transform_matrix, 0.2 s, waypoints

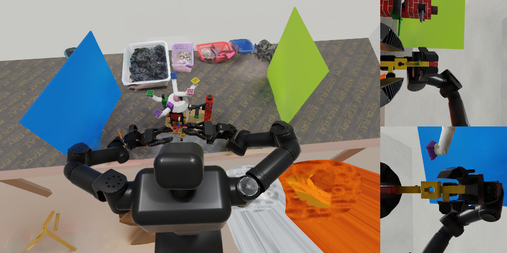R 352 -12 240, 1 97 25, -100 1 1, 10. L 351 63 181, 1 -97 25, -100 0 1, 40. Camera -167 -34 1178, 49 0 -87, -3 -100 -1
right matrix: -0.008 -1.000 0.010 0.352 0.248 0.008 0.969 -0.012 -0.969 0.010 0.248 0.240; gripper: 0.010
left matrix: 0.004 -1.000 0.006 0.351 0.245 -0.005 -0.969 0.063 0.969 0.005 0.245 0.181; gripper: 0.040

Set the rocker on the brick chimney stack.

right matrix: -0.007 -1.000 0.007 0.351 0.251 0.005 0.968 -0.011 -0.968 0.008 0.251 0.242; gripper: 0.000
left matrix: 0.005 -1.000 0.005 0.351 0.247 -0.004 -0.969 0.063 0.969 0.006 0.247 0.181; gripper: 0.041
